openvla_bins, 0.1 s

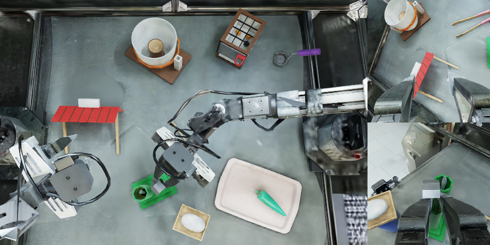R -57 137 639, -61 73 31, -74 -66 13, 5. L -207 53 575, 33 -43 84, 43 86 27, 47. Camera 845, 2 -21 -98

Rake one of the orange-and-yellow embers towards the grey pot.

128 126 118 128 128 128 0 130 133 122 135 140 145 188
